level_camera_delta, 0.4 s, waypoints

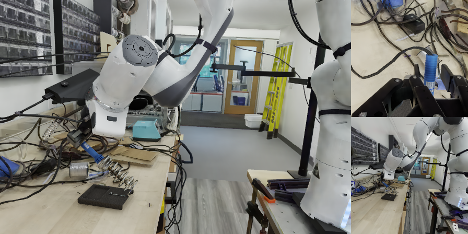R -244 208 619, -53 68 51, 41 -32 85, 35. Camera 371, 1 21 98, 100 -5 0

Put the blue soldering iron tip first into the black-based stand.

R510481490500501499553
